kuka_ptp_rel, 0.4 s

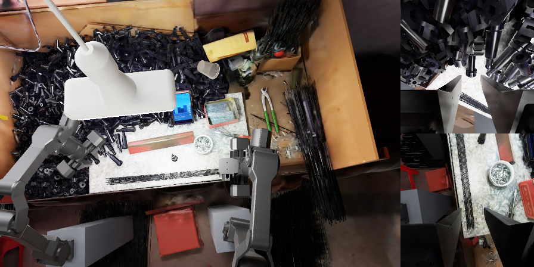R joints -17 76 60 -74 -19 -100, 219 -315 130, 10 31 -94, 99 -13 6, 34. L joints -14 114 82 -66 13 -56, 314 191 39, -19 -18 -96, 68 -73 0, 29. Camera 133 -200 1006, 24 -3 -97, -11 -99 0

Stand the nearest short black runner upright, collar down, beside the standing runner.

R: GRIP(35.6)
L: PTP_REL {A1 0.07, A2 1.83, A3 -2.60, A4 4.41, A5 -0.01, A6 0.05}
L: GRIP(28.9)
